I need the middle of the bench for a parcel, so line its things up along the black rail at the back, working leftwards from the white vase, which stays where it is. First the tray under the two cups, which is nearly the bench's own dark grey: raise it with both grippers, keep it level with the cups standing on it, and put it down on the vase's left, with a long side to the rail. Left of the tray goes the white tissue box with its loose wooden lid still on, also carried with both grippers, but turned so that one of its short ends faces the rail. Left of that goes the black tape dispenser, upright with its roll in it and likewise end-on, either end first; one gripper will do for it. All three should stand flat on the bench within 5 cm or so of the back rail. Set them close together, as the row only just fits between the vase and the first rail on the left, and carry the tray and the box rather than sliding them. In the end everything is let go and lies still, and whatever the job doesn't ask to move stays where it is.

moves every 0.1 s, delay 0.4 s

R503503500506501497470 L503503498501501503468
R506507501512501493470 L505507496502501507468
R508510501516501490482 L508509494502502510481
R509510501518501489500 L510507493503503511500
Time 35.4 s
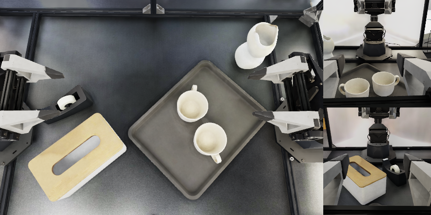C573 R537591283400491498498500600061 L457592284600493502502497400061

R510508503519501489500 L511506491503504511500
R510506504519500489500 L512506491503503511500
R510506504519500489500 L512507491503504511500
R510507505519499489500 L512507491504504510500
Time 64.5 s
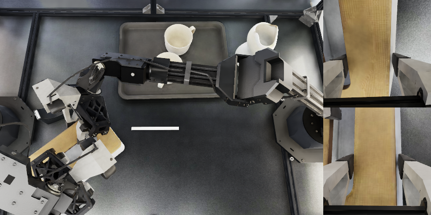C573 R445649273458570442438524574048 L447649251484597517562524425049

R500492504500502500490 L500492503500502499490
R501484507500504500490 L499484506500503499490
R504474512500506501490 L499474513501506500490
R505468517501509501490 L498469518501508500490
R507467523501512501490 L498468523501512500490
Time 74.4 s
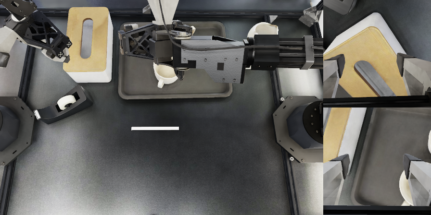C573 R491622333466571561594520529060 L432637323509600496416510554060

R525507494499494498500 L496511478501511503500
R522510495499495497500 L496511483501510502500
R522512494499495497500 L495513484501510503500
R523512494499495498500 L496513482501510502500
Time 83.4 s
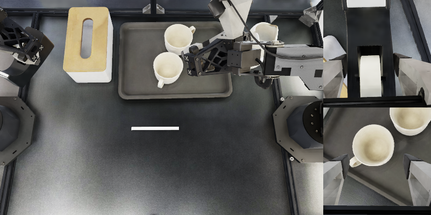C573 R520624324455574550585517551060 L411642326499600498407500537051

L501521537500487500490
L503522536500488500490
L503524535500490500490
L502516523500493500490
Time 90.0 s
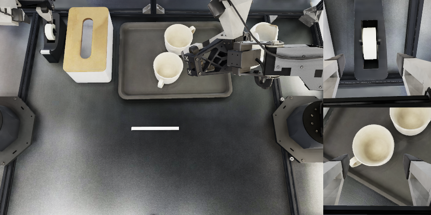C573 R520624324455574550585517551060 L411647357500600498400500499060

hold
hold
hold
hold
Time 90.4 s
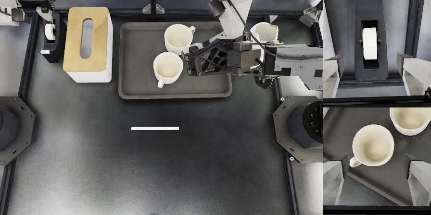C573 R520624324455574550585517551060 L411647357500600498400500499060

hold
hold
hold
hold
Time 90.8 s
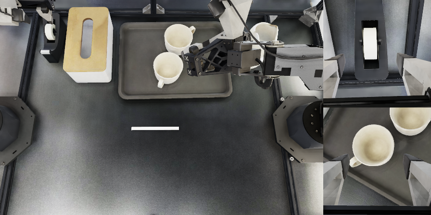C573 R520624324455574550585517551060 L411647357500600498400500499060

done
